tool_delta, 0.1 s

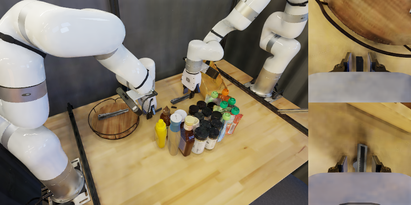R 193 673 761, 0 100 0, 56 0 -83, 43. L -36 677 610, 0 100 0, -57 0 82, 28. Camera 690, 0 70 72, 100 0 0

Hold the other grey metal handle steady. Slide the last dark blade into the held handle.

R500500500500500500496 L500500500500500500498
